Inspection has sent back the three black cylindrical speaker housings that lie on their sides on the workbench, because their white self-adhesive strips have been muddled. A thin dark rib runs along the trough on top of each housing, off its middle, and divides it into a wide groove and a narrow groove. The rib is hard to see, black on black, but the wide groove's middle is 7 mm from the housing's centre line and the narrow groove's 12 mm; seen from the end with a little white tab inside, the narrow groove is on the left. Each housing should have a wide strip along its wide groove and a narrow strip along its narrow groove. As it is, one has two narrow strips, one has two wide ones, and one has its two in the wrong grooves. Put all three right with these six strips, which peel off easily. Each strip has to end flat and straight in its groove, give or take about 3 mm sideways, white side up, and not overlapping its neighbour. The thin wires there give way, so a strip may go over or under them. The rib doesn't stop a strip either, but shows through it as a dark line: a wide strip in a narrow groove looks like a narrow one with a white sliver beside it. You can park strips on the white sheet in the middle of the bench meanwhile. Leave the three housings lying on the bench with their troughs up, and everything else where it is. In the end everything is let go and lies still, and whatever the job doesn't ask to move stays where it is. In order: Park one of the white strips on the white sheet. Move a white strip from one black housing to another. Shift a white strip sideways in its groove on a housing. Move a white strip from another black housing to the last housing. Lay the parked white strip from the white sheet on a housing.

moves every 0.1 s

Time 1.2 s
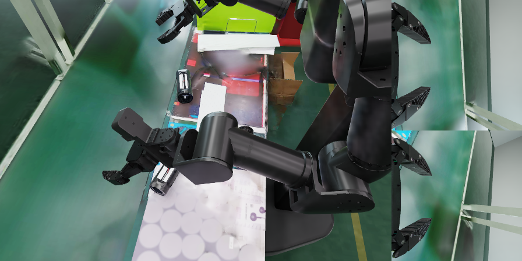C555 R455655465419558487485501599105e586613448 L438654332421557523527499596105e568616301

R502501498501492498500 L502501501499508498500
R503502497501485495500 L504502502498516495500
R504502499502482494500 L503501499497518495500
R504502498503482495500 L503501500497518496500e477487457
R505503497503482495500 L505503501496518495500e477485458
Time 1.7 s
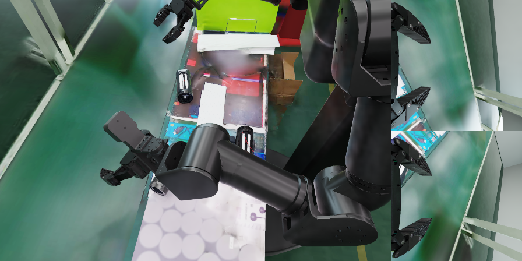C555 R458656462431564468459501591105e583608461 L441655333436564541553499585105e561612286

R505504496503481494500 L506503500495518495500
R505504497504481495500 L506502502496518496500
R505503497504482495500 L506504501496518496500
R506505496504482495500 L507504502495519496500
R505504497505482496500 L507504502495519497500
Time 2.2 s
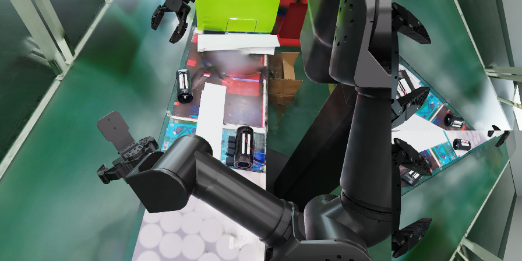C555 R461658460451572452431501572105e575600474 L446657335458572555578499562105e549603271

R507505496505482496500 L507504502495518497500
R507504496505481496500 L508505501494518497500
R507505496506481497500 L508504502494519498500
R507505496506482497500 L508505502494519498500
R508505495506482497500 L509505502494518498500
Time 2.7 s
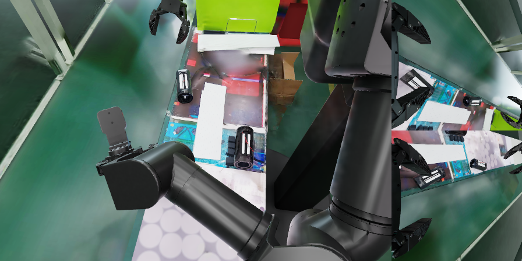C555 R466660457473579446411501545105e567594480 L451660336481579558594499533105e538595265

R507504496506482498500 L509505502494518499500
R507504496506482498500 L509505502494518499500
R508505495506482498500 L509505502494518499500
R507505495506482499500 L508505502494519500500
R508505495506481499500 L509505502494519501500
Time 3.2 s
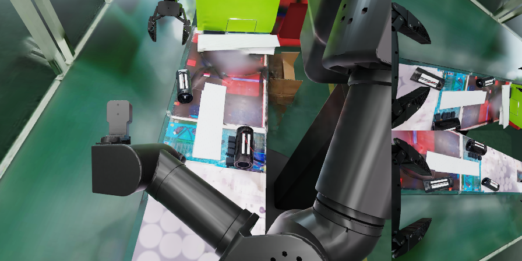C555 R471663454495586449401501510105e558591482 L457663337502586551600499496105e529591265

R508505495506481499500 L510505502493518501500
R507505495506482500500 L510505502494518501500
R507505494506482501500 L509505503494519501500
R508505493506482501500 L509506503494519501500
R508505492506482501500 L510505504495518502500
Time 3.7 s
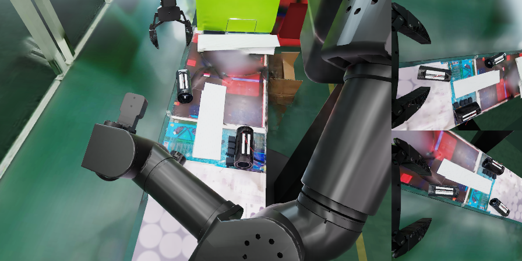C555 R475666452508591459402500481105e553590481 L462665338515591539594499467105e523589267

R508505492506481501500 L510505503495518503500
R508505493505481502500e489493501 L510505503494519503500
R508504493505481502500e490493502 L509504504495519503500
R508504496506482502500 L509504504495518503500
R508505495506482503500 L509505502495518504500
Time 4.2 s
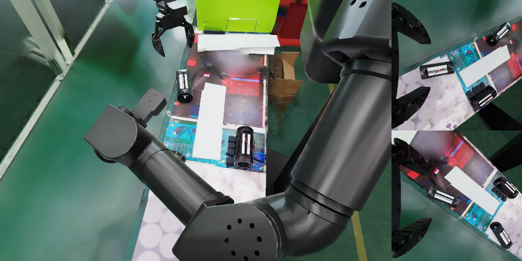C555 R479668449516595473413500450105e548588481 L467668339520595524578500438105e519588270

R508504494505481503500 L510505503496519504500
R507504493504481503500 L509505502496519504500
R506504493504481504500 L508504503496519504500
R507504493504481505500e495494503 L508504503496519505500
R506503492504481505500e496493504 L508504503497519505500
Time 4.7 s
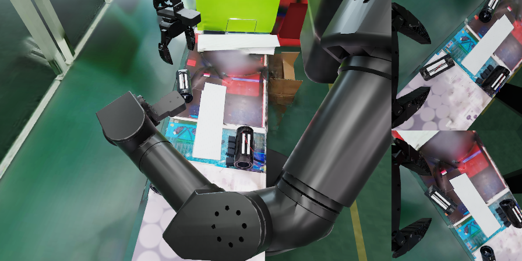C555 R483671445516598486435500424105e546587481 L472671340518598511553500415105e516588272

R507503497504481505500 L509503503498519505500
R506503495503481505500 L508503503498519506500
R506503496503482505500 L507503504498518506500
R505502495503481505500 L507503504498519505500
R505502496502482505500 L507502504499519505500
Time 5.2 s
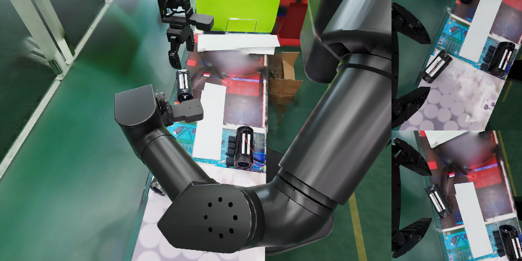C555 R486672443510599496464500407105e545586481 L476673341511599502521500402105e515587273

R503501498501489503500 L504501503500511504500
R503501499501489504500 L504501502500511504500
R503502498501484506500 L504501501499516505500
R505502496501481506500 L505502502500519506500
R505502497501481505500 L504501503501519506500
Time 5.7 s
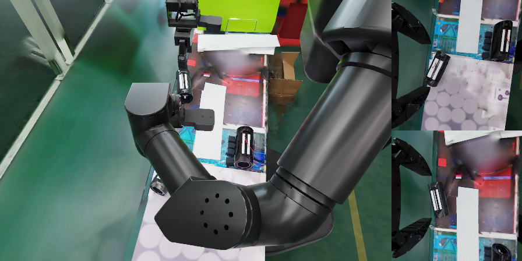C555 R488674442501600500494500400105e546585482 L478674342501600500491500400105e514586273

R503501498500490503500 L503500501500511503500
L501499500500503501500
hold
hold
hold
hold
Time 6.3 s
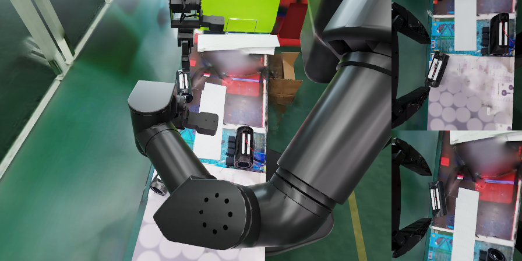C555 R488674442500600500496500400105e546585482 L478674342500600500488500401105e513586273

R500508500500498500479 L500508497500505500479
R500515499500496500479 L500516494500510500479
R501526495500494499482 L501526488499512500482
R501533493500493499491 L501532487499511500491
R501530494500494499500 L501530488499511499500
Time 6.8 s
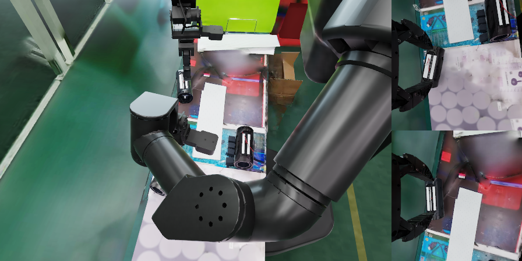C555 R487685441499600500505500400084e544588479 L479685338499600500470500404084e512587275

R501523495500495499500 L501524491499512499500
R500514497500496499500 L499515495499512500500
R501509497 L500510497500511500500
R500504499 L499504499500506500500
R500502498
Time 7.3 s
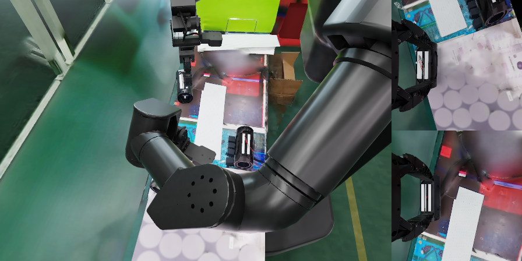C555 R488690440500600500509500400084e542590476 L479691336500600500455500410084e510587278

hold
R500500498
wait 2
R500503499 L500503500
R500506498 L501506500
R501507498 L501508500
R501505498 L502506500
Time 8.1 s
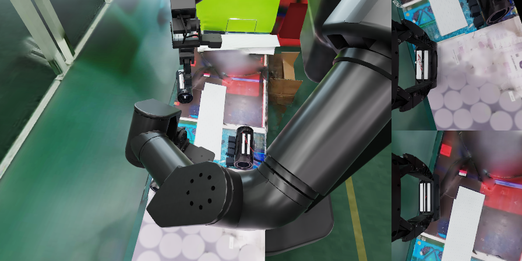C555 R487692440500600500509500400084e542590475 L478693336500600500455500411084e510587279

R501505499 L502505500
R501506499 L501506500
R501504498 L502504500
R501502499 L502502500
L502502499
L502502499
L502501499
L502501499
L502502500
L502502500
L501501499
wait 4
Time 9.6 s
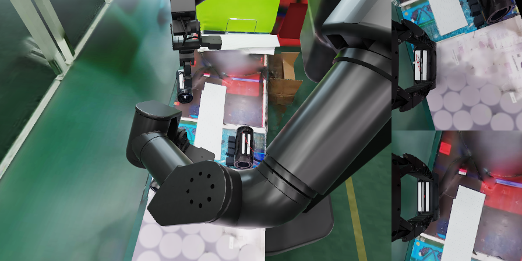C555 R487693440500600500509500400084e541591475 L478694336500600500455500411084e510588279

R500500500500499500486 L501501500500500500485
R500500500500499500486 L501501500500500500485
R500500500500500500489 L501501500500500500488
R500500499500500500492 L501501499500500500492
R500500499500500500492 L501500499500501500492
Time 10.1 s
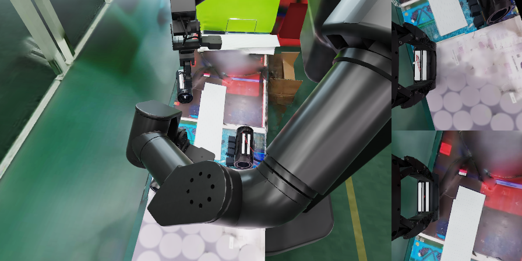C555 R487694440500600500510500400079e541591475 L479694336500600500455500411079e510588279

R500500499500500500492 L501500499500501500492
hold
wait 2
R500497499 L500497500
R500493499 L500493500
R501485495 L499484501500492500490
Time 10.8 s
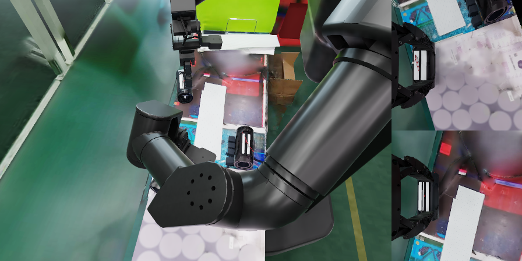C555 R488692439501600501510501400079e542591475 L479692335500600499456500410079e511588278

R502480493499501501490 L497477502500484500490
R507481480499502501490 L496476502501481501490
R512484469 L496477502501481500490
R517490453499502500490 L495484502501485500490
R519495445 L492490503501490501490
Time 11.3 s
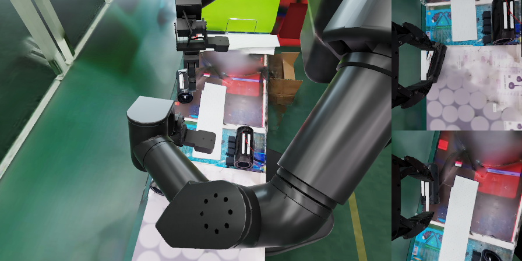C555 R493685426500600502505502400079e545594474 L477682336500600499484499401079e514586273

R523498441498502500490 L497496502501496500490
R523499442498502500490 L499498502
R523499441498502499490
R523499442499502499490
R521509445499502500490
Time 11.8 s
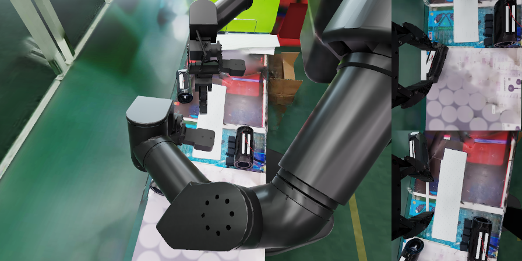C555 R503685398500600501500501400079e548604462 L476682336500600500486500401079e514586272

R521518447499502500490
R517529462499502499490
R512535475499502499490
R506533491
R505526495
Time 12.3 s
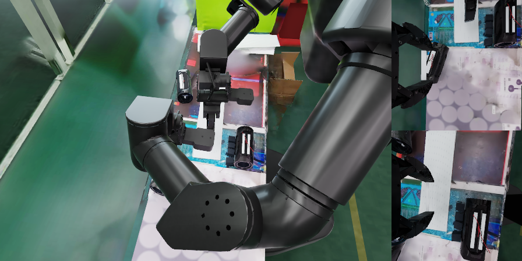C555 R509700384500600500497500400079e550610450 L476682336500600500486500401079e514586272

R501517499500501500490
R500512500
R500505499
hold
hold
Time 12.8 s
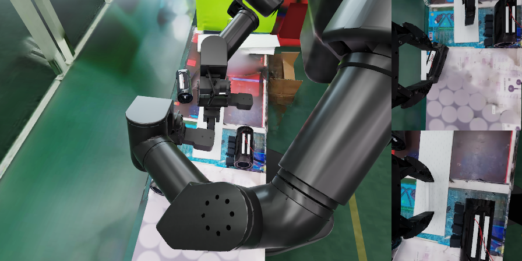C555 R509704384500600501497501400079e550610449 L476682336500600500486500401079e514586272

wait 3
R499502499499501500507
R499506499
R500505501
R500504501
R500504500
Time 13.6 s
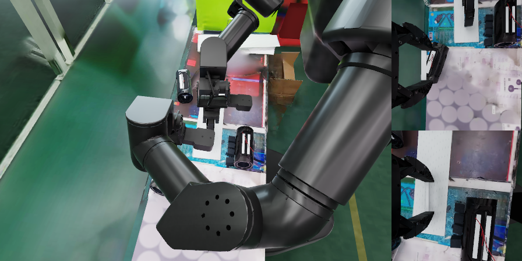C555 R509706384500600500496500400079e550610448 L476682336500600500486500401079e514586272

R500503500501500500514
R500501500501500500506
hold
hold
hold
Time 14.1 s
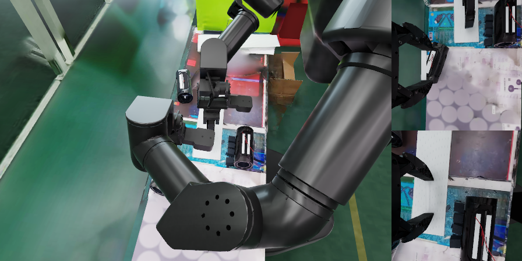C555 R509706383500600500496500400085e550610448 L476682336500600500486500401079e514586272

hold
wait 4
R500496500
R500493500
R500484500499499500500
R499479503
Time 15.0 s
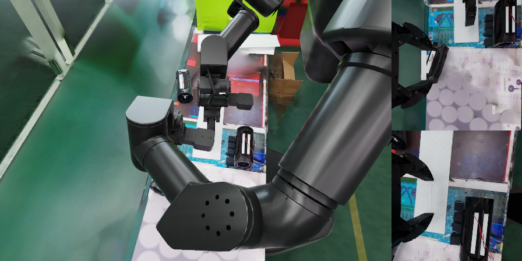C555 R509702384500600501496500400085e550610450 L476682336500600500486500401079e514586272

R496469507499498500500
R494461510
R483463526500498501500
R476468538500497501500
R470482551501498501500
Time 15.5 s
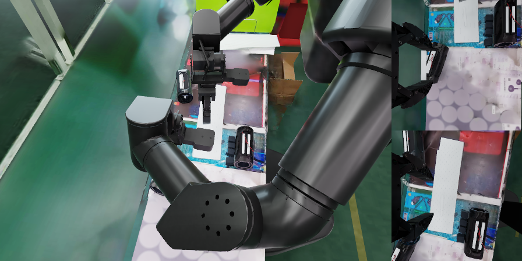C555 R503686395501600500501500400085e547605459 L476682336500600500486500401079e514586272

R468492553500498501500
R469498556500498500500
R469499556501498501500
R469499556501498501500
R470499556501498500500
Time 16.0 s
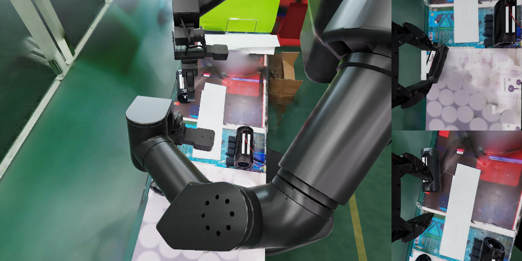C555 R489686420500600499507499400085e541595470 L476682336500600500486500401079e514586272

R471500551
R474502545501499500500
R482506534
R487508526501499500500
R495509514
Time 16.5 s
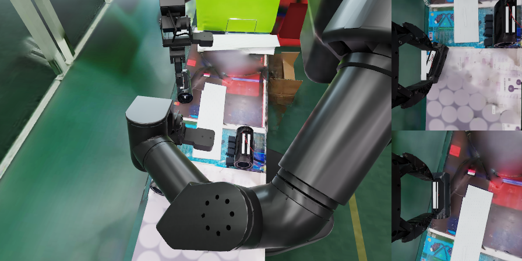C555 R479689439500600501509501400085e535589472 L476682336500600500486500401079e514586272

R498508505
R500505500
R501502500
hold
hold
R500503499
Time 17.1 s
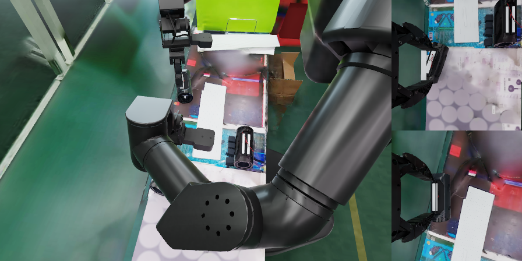C555 R479691439500600501509501400085e534589471 L476682336500600500486500401079e514586272

R500506499
R500507499
R500504499
R500504500
R500504499
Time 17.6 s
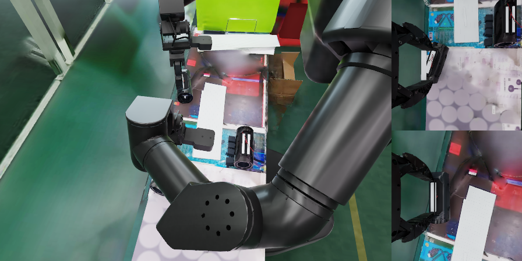C555 R479693439500600501509501400085e534590470 L476682336500600500486500401079e514586272

R500503499
hold
hold
hold
hold
R500500500499499500485
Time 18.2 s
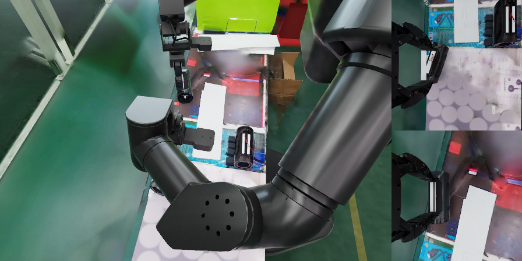C555 R479694439500600500509500400084e534590470 L476682336500600500486500401079e514586272

R500500500499499500485
R501500501500500500488
R503500501500500500492
R503500501500500500492
R502501501500500500492
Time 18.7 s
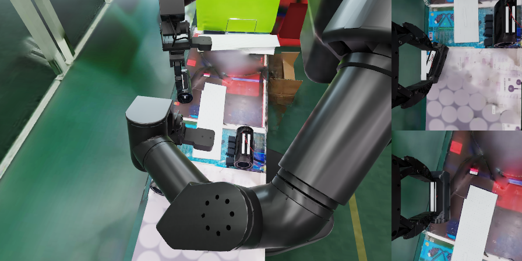C555 R478694439499600500510500400079e534590470 L476682336500600500486500401079e514586272

R502501501
R502501501
R502501501
R502501501
R502500501
R502500501
R502501501
R502501501
R502501501
R502497501
R502493501
R506488501
R510486502
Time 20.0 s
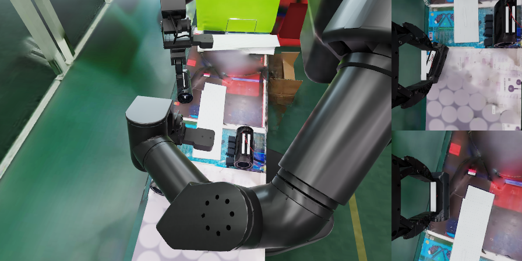C555 R480691439500600500510500400079e535589472 L476682336500600500486500401079e514586272

R510494502
R506503501
R502503500
hold
hold
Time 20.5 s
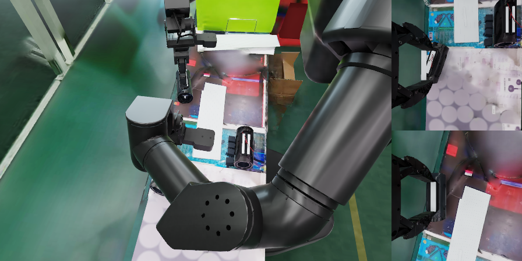C555 R482691439500600500510500400079e538589473 L476682336500600500486500401079e514586272

hold
R501502501500500500507
R502504501
R502505501
R501505501
R500503501
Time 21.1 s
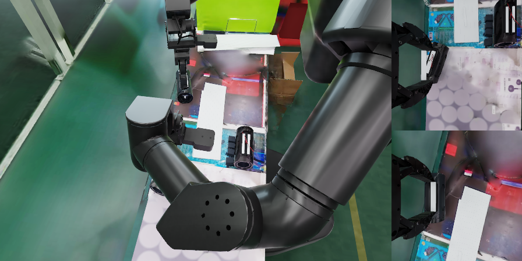C555 R483692440500600500510500400079e538590473 L476682336500600500486500401079e514586272

hold
hold
hold
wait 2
R500500499500500500514
R500500499500500500505
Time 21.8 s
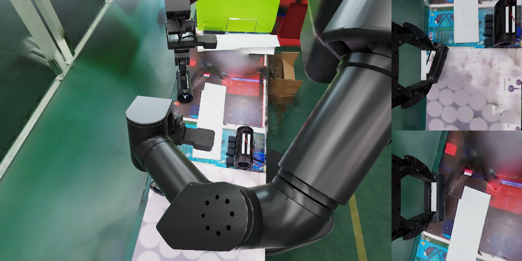C555 R483692440500600500510500400084e538590473 L476682336500600500486500401079e514586272

hold
hold
hold
hold
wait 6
R500497500
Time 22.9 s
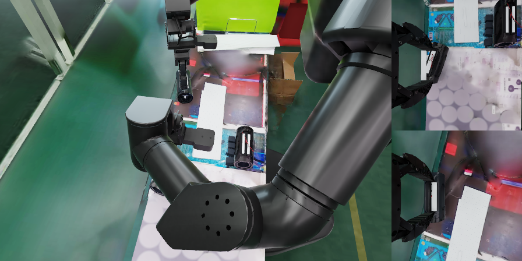C555 R483692439500600500510500400084e538590473 L476682336500600500486500401079e514586272

R500493500
R503487497
R505484495500501500500
R513487482500502500500
R520490473500503500500
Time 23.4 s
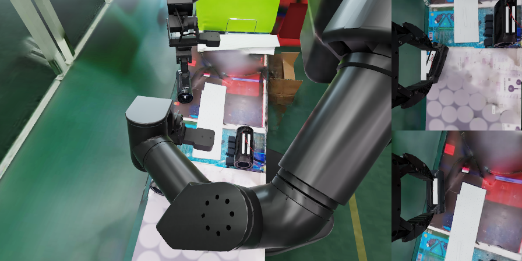C555 R486686434500600500507500400084e541591474 L476682336500600500486500401079e514586272

R529495462500503500500
R532498459500504500500
R535500454499503499500
R534501452499503499500
R534501451499503500500
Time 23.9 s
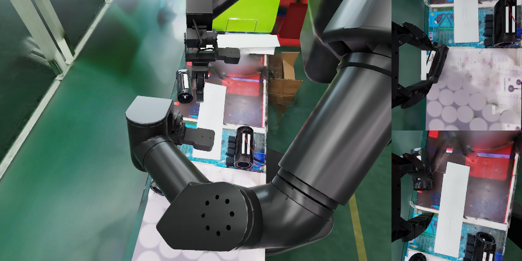C555 R501685413500600501500501400084e549598471 L476682336500600500486500401079e514586272

R535501452499503500500
R536500452499503499500
R535500452498503499500
R535500452498502500500
R535501453499503500500
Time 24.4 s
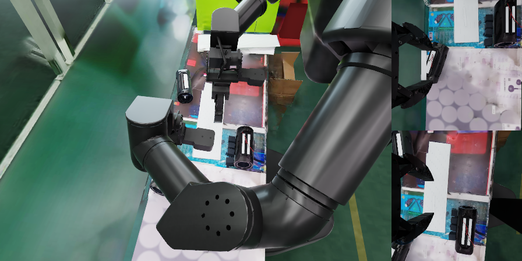C555 R517685390499600501493501400084e558607460 L476682336500600500486500401079e514586272

R536501452499503499500
R535500452499503499500
R531502457499503499500
R529505461
R521509474500502499500
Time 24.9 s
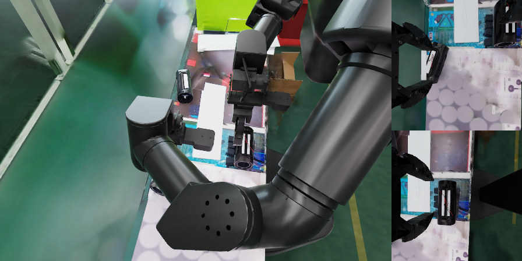C555 R532686369500600500488500401084e565614447 L476682336500600500486500401079e514586272

R517511480
R509511490e497501495
R505510495500501500500e494500500
R499506501
R500503502
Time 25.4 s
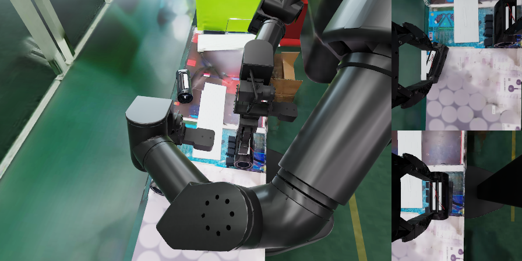C555 R535690364501600500486500401084e565615444 L476682336500600500486500401079e514586272

R499502502
R499502502
R499501502
R499501502
R499501502
R499501502
R499501502
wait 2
R499503501
R499506500
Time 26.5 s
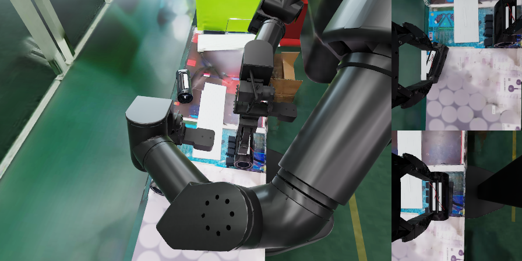C555 R535691365500600500486500401084e565615444 L476682336500600500486500401079e514586272

R500508501
R500507500
R500505499
R500503500
hold
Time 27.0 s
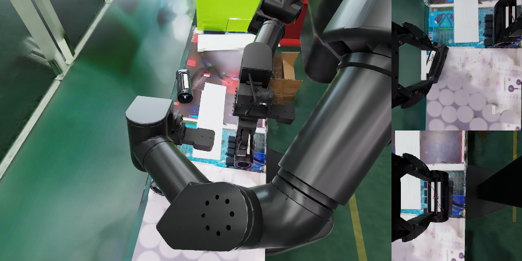C555 R535694365500600500486500401084e565615443 L476682336500600500486500401079e514586272

hold
hold
R501501500501500500486
R501501500500500500486
R501500500500500500489
R502501500500500499492
